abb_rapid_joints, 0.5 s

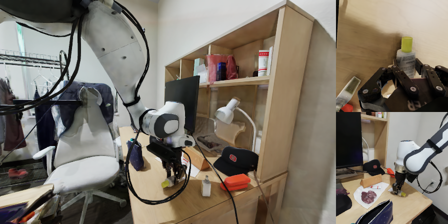R joints -23 32 22 -118 -21 147 5, 588 -1 19, 1 0 -100, -17 99 0, 44. Camera 292 -400 394, 54 83 -14, 84 -55 3
MoveAbsJ [-22.9,31.7,22.3,-118.1,-20.7,146.8,5.1], vmax, fine, tool0;
g_MoveTo 43.6;

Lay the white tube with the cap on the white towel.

MoveAbsJ [-21.9,28.9,22.0,-116.3,-16.5,142.7,17.6], vmax, fine, tool0;
g_MoveTo 3.5;
